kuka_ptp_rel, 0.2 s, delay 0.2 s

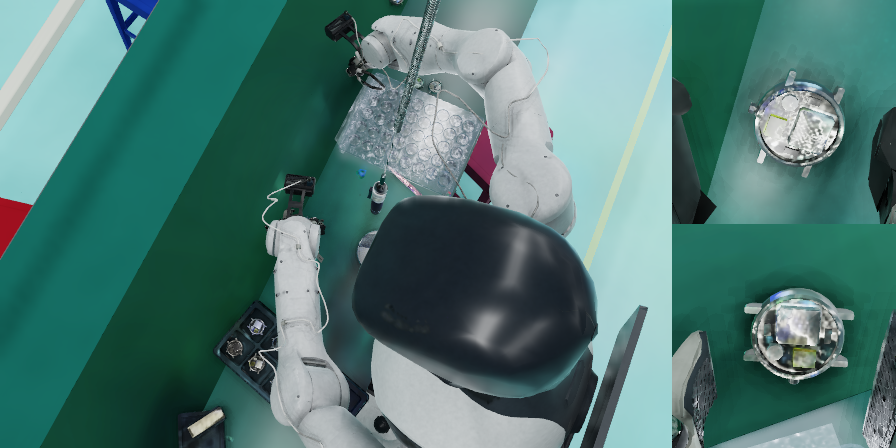R joints -19 -29 -18 -48 25 6 26, 439 -604 26, 35 -16 -92, -41 -91 0, 58. L joints 39 -103 -16 -47 56 -13 -51, 380 -165 27, 13 -36 -92, -95 -32 -1, 62. Camera 176 90 1372, 10 -21 -97, -91 -43 0

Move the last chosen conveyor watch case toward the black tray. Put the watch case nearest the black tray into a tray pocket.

R: PTP_REL {A1 -0.30, A2 -0.42, A3 0.04, A4 0.77, A5 0.13, A6 -0.35, A7 0.00}
R: GRIP(59.7)
L: PTP_REL {A1 0.06, A2 -0.22, A3 0.11, A4 0.62, A5 0.11, A6 -0.12, A7 0.47}
L: GRIP(62.5)
